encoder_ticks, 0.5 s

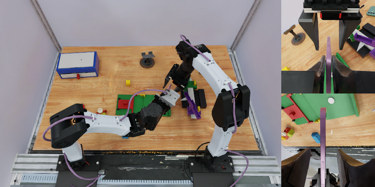R joints 19 104 97 -73 -17 51, 309 -115 179, 5 33 -94, -49 -81 -31, 45. L joints -72 97 54 36 -42 14, 259 -96 205, 87 -49 -10, -49 -81 -31, 8. Camera -196 -4 958, 52 2 -85, 1 -100 -2
2266,3237,3155,1218,1856,2626,45,1230,3154,2662,2459,1569,2205,8

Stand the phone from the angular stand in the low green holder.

2266,3239,3151,1218,1852,2627,45,1230,3154,2662,2459,1569,2205,0
